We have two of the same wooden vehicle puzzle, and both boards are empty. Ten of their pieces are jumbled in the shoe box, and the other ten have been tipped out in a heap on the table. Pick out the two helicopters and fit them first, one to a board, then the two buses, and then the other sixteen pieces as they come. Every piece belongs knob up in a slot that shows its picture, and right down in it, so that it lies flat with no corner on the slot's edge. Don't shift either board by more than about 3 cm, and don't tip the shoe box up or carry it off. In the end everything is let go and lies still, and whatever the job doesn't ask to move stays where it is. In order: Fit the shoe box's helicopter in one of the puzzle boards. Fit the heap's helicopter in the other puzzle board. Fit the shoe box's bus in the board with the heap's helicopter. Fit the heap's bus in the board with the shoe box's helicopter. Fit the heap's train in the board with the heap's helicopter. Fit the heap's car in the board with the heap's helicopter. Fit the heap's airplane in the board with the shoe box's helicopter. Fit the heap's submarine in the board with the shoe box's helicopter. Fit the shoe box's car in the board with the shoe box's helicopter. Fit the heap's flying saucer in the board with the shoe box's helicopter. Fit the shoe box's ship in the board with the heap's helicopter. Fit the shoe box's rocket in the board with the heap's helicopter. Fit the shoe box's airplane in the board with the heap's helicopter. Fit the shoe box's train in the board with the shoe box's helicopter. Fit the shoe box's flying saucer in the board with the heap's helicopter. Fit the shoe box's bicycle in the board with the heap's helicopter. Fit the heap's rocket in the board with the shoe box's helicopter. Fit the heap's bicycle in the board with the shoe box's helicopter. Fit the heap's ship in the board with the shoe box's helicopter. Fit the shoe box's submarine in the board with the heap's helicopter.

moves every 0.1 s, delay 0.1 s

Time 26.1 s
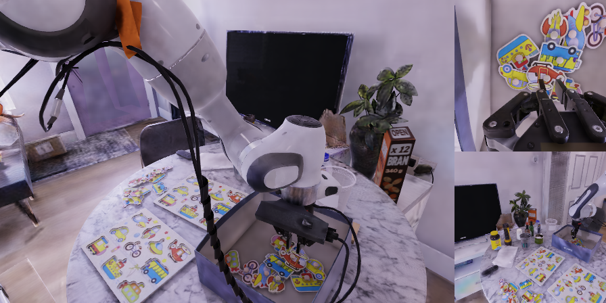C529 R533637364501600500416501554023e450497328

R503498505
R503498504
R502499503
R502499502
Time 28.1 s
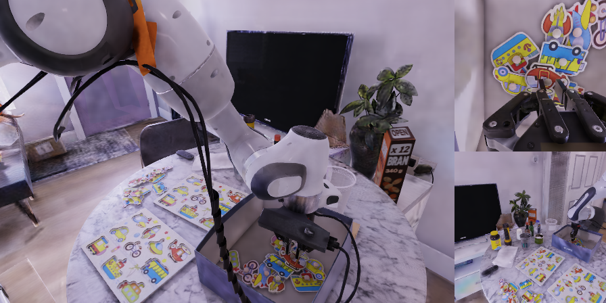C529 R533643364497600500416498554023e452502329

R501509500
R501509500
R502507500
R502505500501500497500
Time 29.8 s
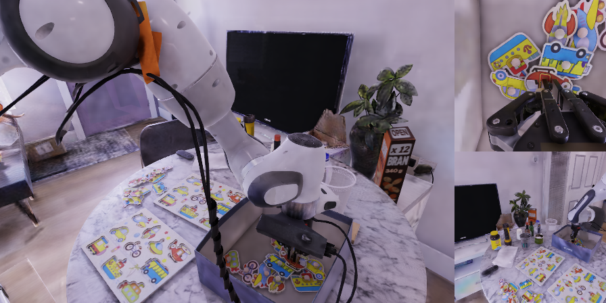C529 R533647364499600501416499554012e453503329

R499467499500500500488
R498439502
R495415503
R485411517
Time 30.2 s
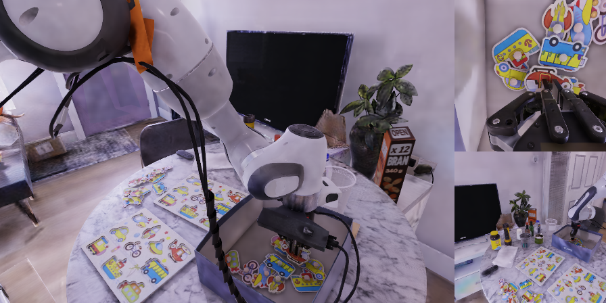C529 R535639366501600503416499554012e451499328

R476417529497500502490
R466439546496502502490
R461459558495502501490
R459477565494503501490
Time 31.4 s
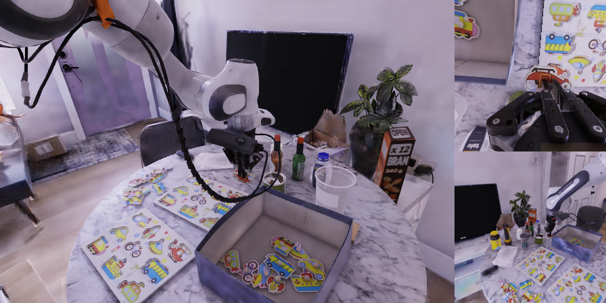C529 R502619421497600504416495554012e433495342

R488572533496504496490
R499556522496504496490
R504541515497503496490
R508523511498503497490
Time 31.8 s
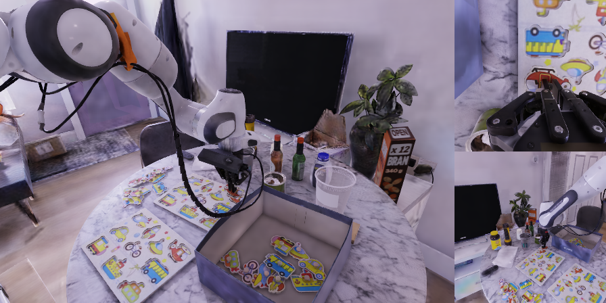C529 R494640429497600502416497555012e434508350

R509510509498502497490
R508503507498502497490
R507501506498502497490
R506501504498502497490
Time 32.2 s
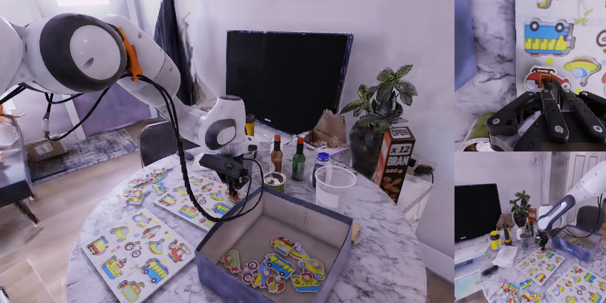C529 R495644431498600502416497555012e435512352

R506502503497502498490
R505503502497502498490
R503503501498501499490
R501502499
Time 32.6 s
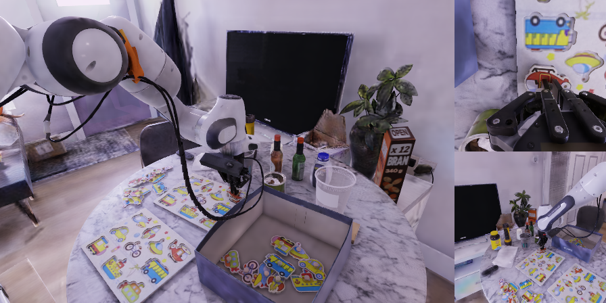C529 R496644432499600501417499556012e435513352

R500500498
R499498498
R499497498
R499498498
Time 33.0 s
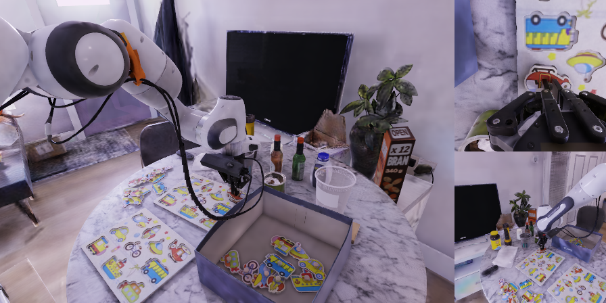C529 R497644432500600500418499557012e435515353

R499499498
R499499498
R499499499
R499499499
R499499499
R498502500500501500490
R498504501500502500490
R498507502
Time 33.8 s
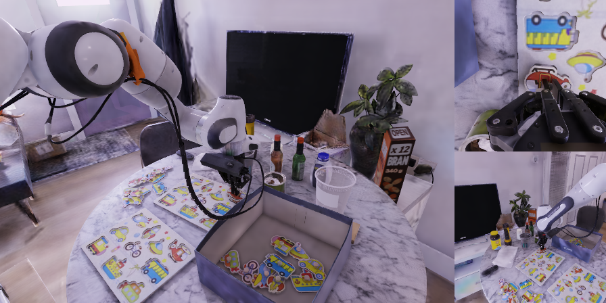C529 R497644432500600500418500557012e435515353

R499509502
R500510501
R501509502
R502508503
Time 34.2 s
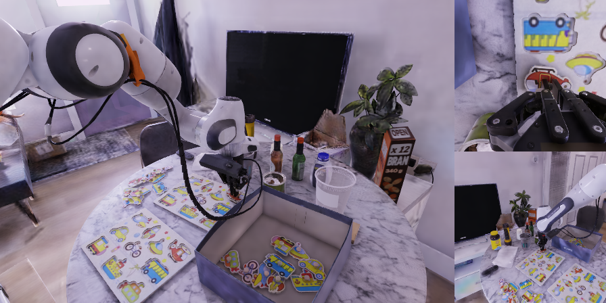C529 R496645432499600499418500557012e434515353

R502507504
R503506504
R503506505
R503506505
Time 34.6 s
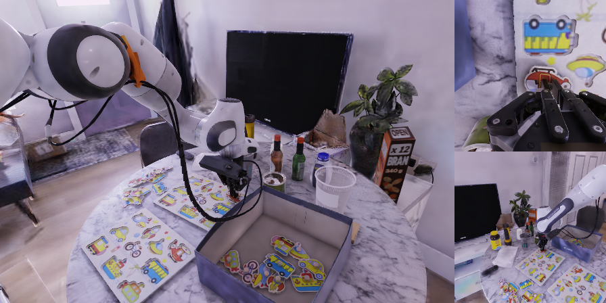C529 R495647431499600499418500558012e435516353

R503507505
R503507505
R503507506
R504506506
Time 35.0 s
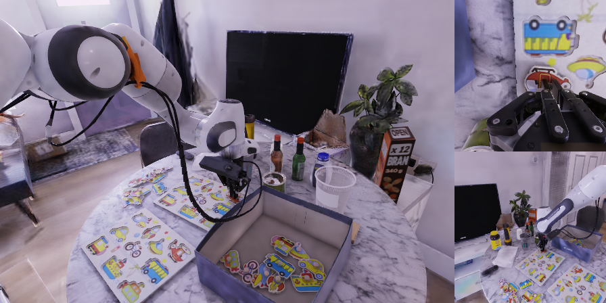C529 R495647431499600499418500557012e435516353

R504505506
R504505506
R504505506
R503504505
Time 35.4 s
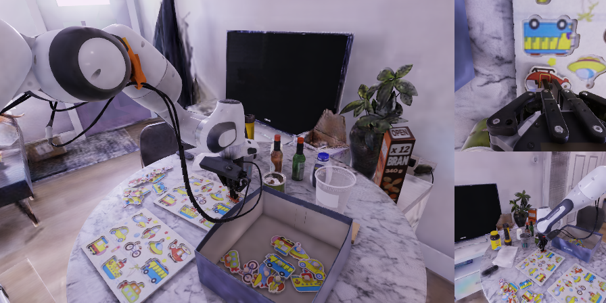C529 R495648431499600499418500558012e435516354

R503504504
R502504503
R501504502
R501504501
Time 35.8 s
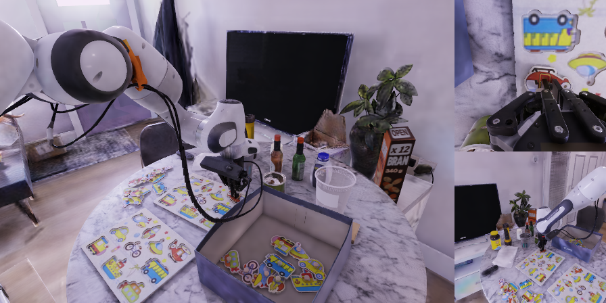C529 R496648432500600499418500558012e435517354

R500504500
R500503500
hold
hold
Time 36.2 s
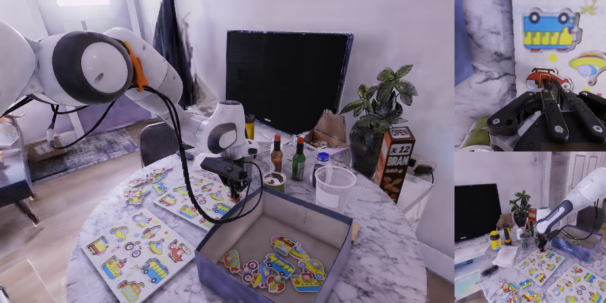C529 R496648432500600500418500558012e435518354

R499501500500501500518
R499500500500501500518
R499485500500501500518
R499470499500500500510
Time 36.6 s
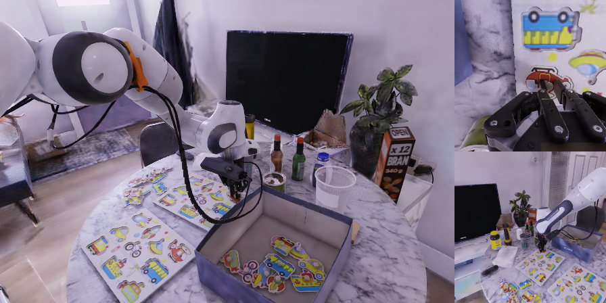C529 R496648433500600500419500558024e435518354

R494453498500501500494
R488438496499501500493
R464442498498504501495
R441452498497507501500
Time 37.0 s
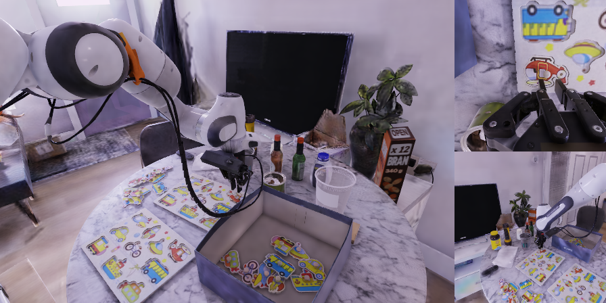C529 R497641435502600503419500559023e433514353

R420469504496513501500
R410482509496517500500
R408490513497520498500
R412494516498521497500
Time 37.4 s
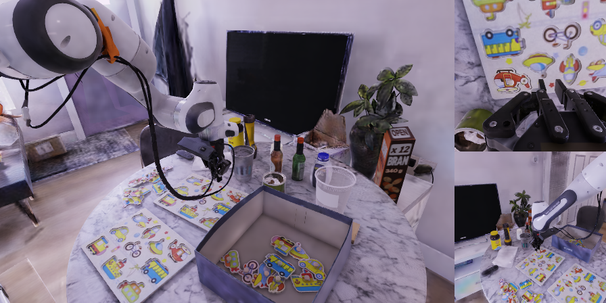C529 R477634441501600501428500569023e423506354

R415495516498522497500
R419495517499522497500
R421495519499522497500
R422496522500523497500
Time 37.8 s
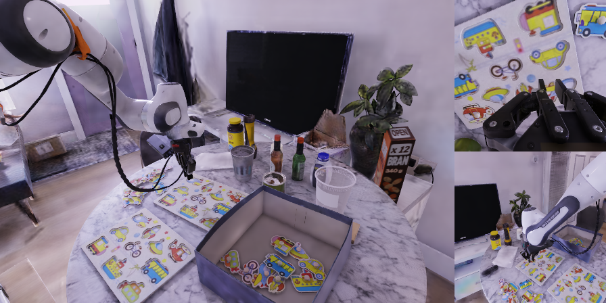C529 R450636450504600500445503583023e409505358

R422499523500523496500
R421500526500523496500
R422501526500522496500
R423500524499522497500
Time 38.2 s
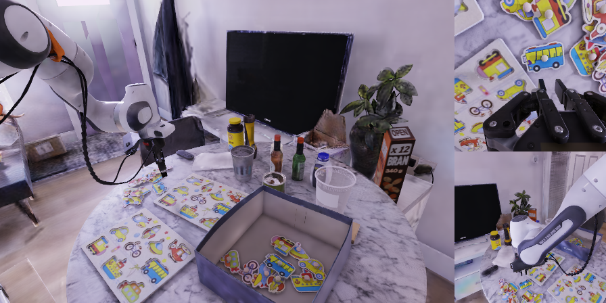C529 R424637458507600501465502594023e396507361

R433499518498519497500
R443497513498517497500
R460495507498513498500
R473494502498510499500
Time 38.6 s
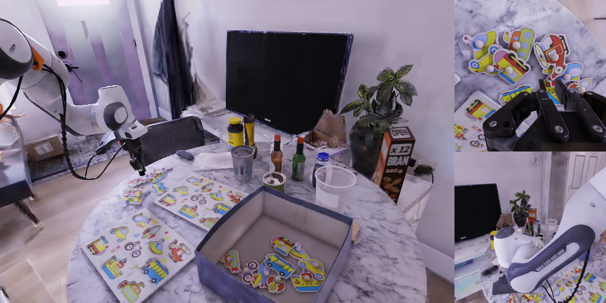C529 R402639464510600501483501599023e384512362

R488493498497507499500
R497492496497504500500
R501491495496503500500
R501491495496502500500
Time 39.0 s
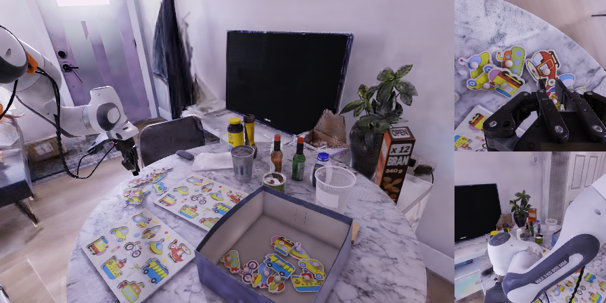C529 R397640465511599501489500599023e381514362

R500491495496501500500
R499492495497501500500
R498493496
R498494496
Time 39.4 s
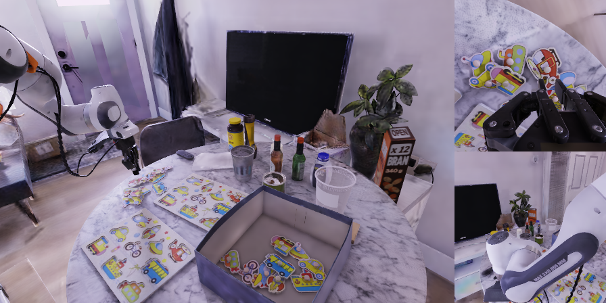C529 R398639465511599499490502600023e381514362

R498496496
R499496497
R500497497
R500497498
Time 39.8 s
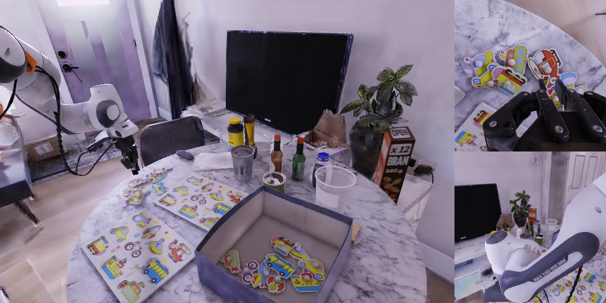C529 R397638465511599498491503600023e381514362

R500498498
R500499497
R500500497
R500501497
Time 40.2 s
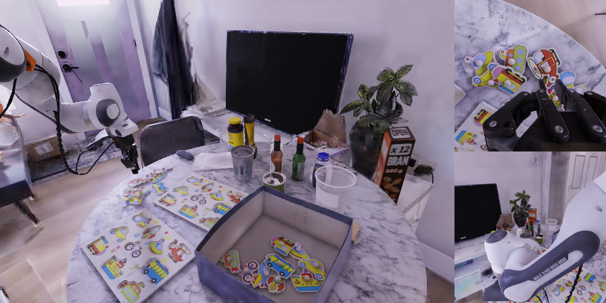C529 R397637465511599498491503600023e381513362

R500501498
hold
hold
hold
